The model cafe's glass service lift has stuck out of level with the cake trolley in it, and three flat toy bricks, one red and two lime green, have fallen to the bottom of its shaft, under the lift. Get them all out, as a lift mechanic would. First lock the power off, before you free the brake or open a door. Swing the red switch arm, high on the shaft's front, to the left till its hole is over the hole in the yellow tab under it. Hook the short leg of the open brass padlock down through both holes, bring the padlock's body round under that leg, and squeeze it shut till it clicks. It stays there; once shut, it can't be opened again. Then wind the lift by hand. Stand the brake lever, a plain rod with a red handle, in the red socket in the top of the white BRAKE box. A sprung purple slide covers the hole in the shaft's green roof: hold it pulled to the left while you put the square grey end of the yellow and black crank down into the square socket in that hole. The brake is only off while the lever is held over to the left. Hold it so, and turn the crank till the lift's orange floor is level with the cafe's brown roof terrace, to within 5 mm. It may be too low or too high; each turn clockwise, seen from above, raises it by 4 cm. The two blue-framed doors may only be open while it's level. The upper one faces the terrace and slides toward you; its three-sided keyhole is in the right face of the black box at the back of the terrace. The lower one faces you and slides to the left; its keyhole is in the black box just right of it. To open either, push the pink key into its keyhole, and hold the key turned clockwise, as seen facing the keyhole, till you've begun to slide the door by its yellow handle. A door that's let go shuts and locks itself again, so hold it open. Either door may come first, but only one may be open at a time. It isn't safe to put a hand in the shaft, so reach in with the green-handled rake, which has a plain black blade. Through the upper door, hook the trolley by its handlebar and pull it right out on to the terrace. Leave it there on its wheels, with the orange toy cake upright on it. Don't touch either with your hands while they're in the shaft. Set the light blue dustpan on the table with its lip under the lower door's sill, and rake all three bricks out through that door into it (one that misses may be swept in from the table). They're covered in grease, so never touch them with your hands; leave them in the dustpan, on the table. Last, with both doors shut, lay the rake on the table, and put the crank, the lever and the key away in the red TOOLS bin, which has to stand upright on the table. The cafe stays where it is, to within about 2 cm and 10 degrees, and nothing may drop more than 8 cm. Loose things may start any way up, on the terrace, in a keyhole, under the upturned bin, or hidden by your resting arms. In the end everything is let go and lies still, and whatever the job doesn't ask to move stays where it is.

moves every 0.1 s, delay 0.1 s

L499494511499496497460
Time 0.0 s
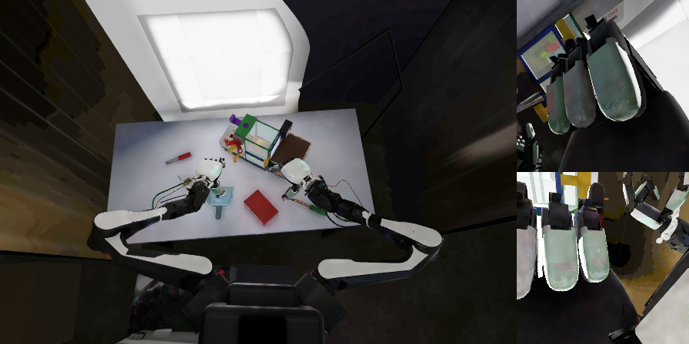C570 R520754331419555479538522410096 L462768341555583507501490600097

R498500498 L496487524498492493460
R498500498 L495475536500490488460
R498500499 L491467544501488486474
L491461544501488484486
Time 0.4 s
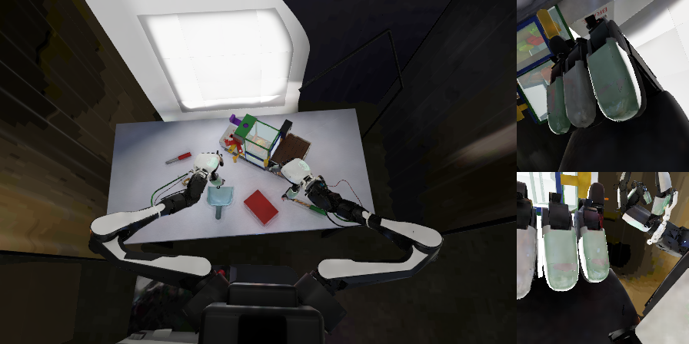C570 R520754331419555479538522410096 L462762349563577510491495599054

L492458542502489482500
L493456538503492481500
L492455535503493480500
L502471529503495485500
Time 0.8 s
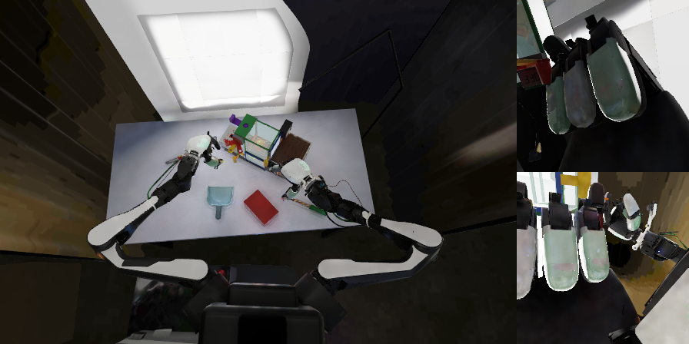C570 R520754331419555479538522410096 L461747363578560518478499598045

L513487524503496490500
L520503515501499496500
L524510509
L514508505500500501460
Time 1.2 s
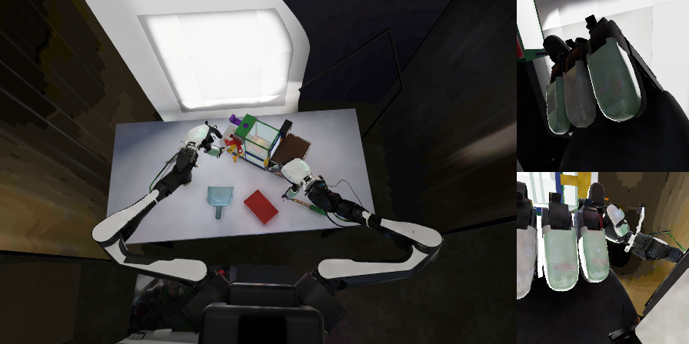C570 R520754331419555479538522410096 L465742370584549522474500597045

L504504503500499501460
L498500503500499500473
L498500501500500500489
L498500501500499500489
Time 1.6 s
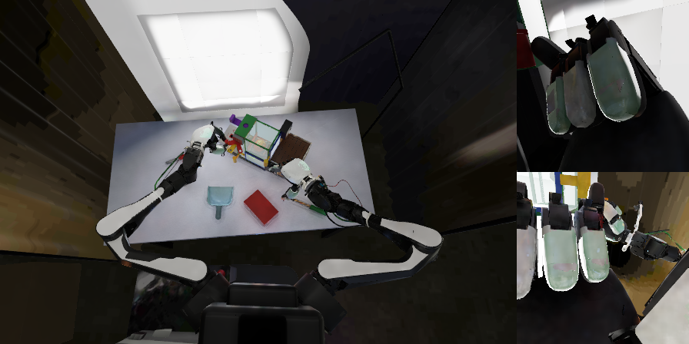C570 R520754331419555479538522410096 L468744371584550523474500597016

L498500501500499500489
L495500508
L493500514
L494500518
L495500522
L498500520
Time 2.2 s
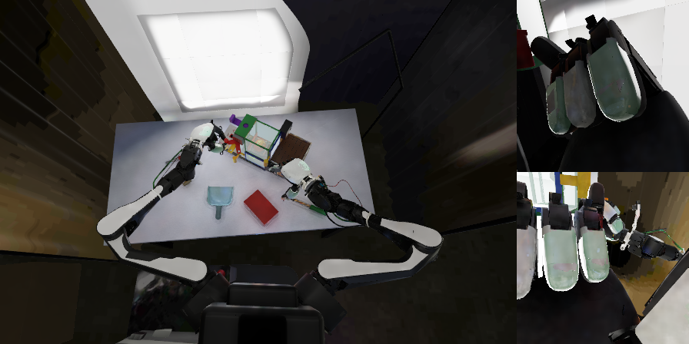C570 R520754331419555479538522410096 L466744374584550521475500597010

L503500512
L503499509
L504499508
L505498508
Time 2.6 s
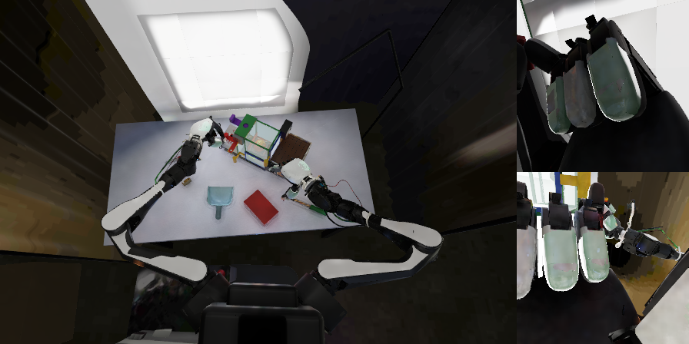C570 R520754331419555479538522410096 L466745379583551523473499596000

L505498508
L506498507500500498540
L506498506500500498540
L508498504500500499533
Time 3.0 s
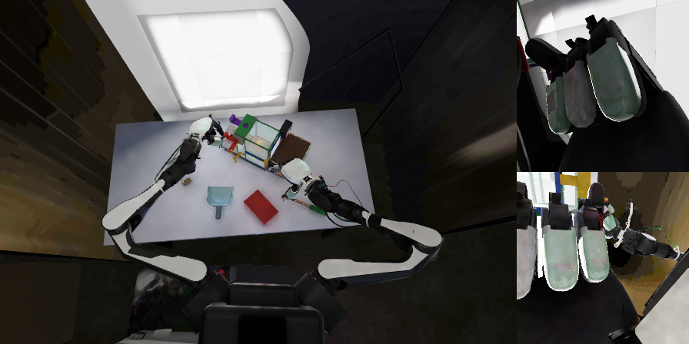C570 R520754331419555479538522410096 L465745380583551524473500596012

L509499501500501499520
L504499501500501499512
L500499502500500500508
L498499502500499500507
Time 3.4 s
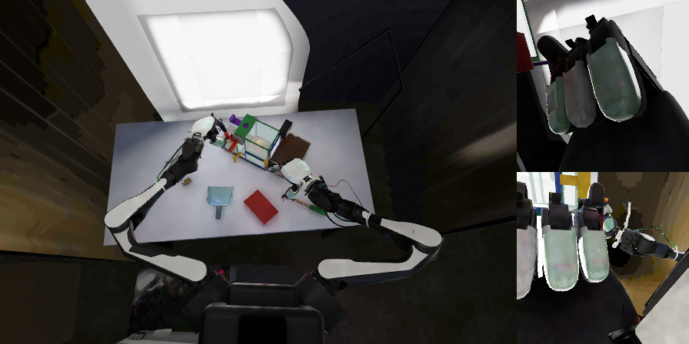C570 R520754331419555479538522410096 L468744380584550522474500597032

L499499502500499499506
L499499502501499499505
L493495500501499500505
L488493498500500501505
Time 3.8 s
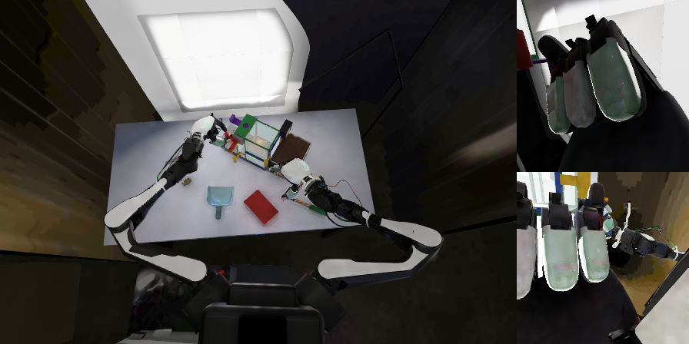C570 R520754331419555479538522410096 L468744381584550522474500597034

L485492498500499500505
L488493501501498499505
L490494501500498499505
L492494500500499500505
